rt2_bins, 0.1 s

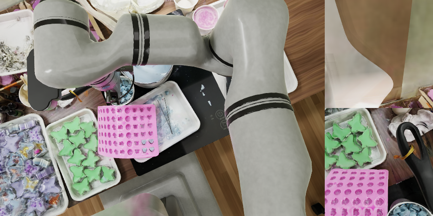R 298 -111 169, -1 0 -100, 93 -38 -1, 21. L 531 322 150, 80 -23 -56, -28 -96 -1, 66. Camera 164 -171 771, 8 -2 -100, -42 -91 -1

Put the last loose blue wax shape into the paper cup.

0 125 123 136 127 128 114 136 128 128 128 128 128 128 0
